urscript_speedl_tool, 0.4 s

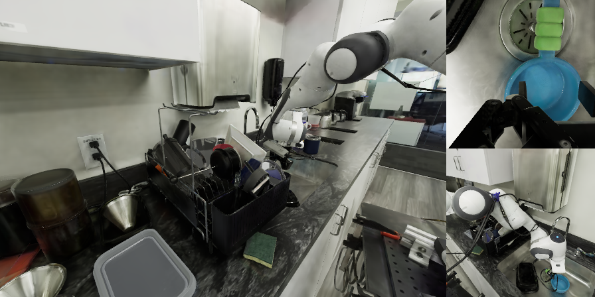R 306 452 876, -10 98 14, -53 -17 83, 60. Camera 402, 0 34 94, 100 1 0

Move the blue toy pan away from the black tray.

speedl(in_tool([0.087, 0.005, 0.020, 0.00, -0.14, 0.05]), a=5)
rq_move(82)
